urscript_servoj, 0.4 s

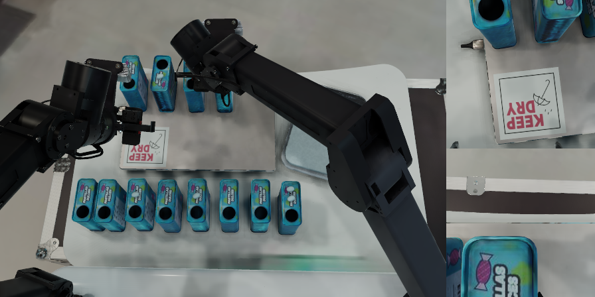R joints 44 138 117 -45 22 39, 447 42 107, 50 -1 -87, 0 -100 1, 35. L joints -18 75 51 -36 -8 -10, 312 224 180, 46 -4 -89, -10 -100 -1, 51. Camera 0 1 872, 36 5 -93, 3 -100 -4
servoj([0.7648, 2.4090, 2.0475, -0.7781, 0.3882, 0.6881]) # right
rq_move(153) # right
servoj([-0.3132, 1.3160, 0.8987, -0.6323, -0.1339, -0.1733]) # left
rq_move(107) # left

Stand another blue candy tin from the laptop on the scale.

servoj([0.7613, 2.3732, 2.0403, -0.8052, 0.3873, 0.6849]) # right
rq_move(187) # right
rq_move(108) # left
